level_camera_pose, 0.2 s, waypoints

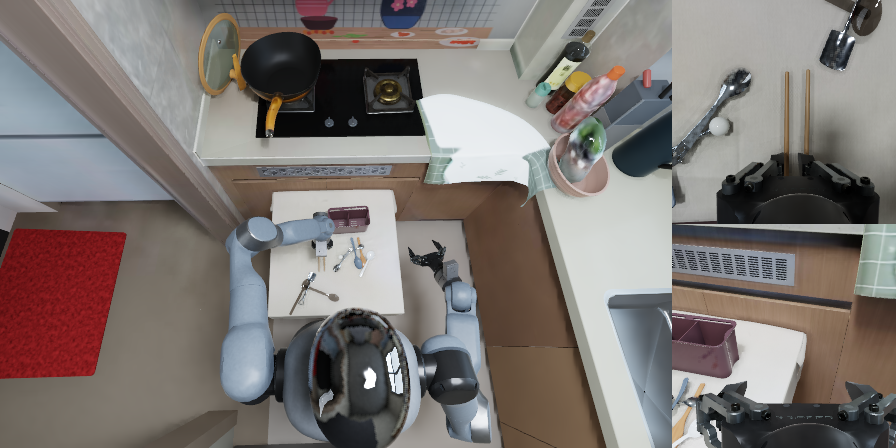R 352 1214 371, -24 56 79, 96 0 29, 103. L -51 1393 392, 0 100 0, -100 0 -2, 16. Camera 1416, 1 94 35, 100 -1 0
R588804343476556579596500529103 L487848348500600500400500498016

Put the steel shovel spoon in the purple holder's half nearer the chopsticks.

L485836342500600500400500497018
